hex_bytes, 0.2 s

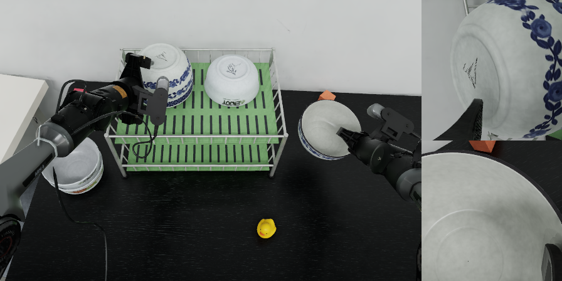R 358 712 431, 9 75 65, 85 28 -45, 6. L -141 608 514, 25 61 75, -20 79 -58, 100. Camera 859, 1 85 52, 100 -1 0

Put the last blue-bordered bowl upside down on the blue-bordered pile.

85A75C6938A08CE8EAFFF8907E46D57968686D9000
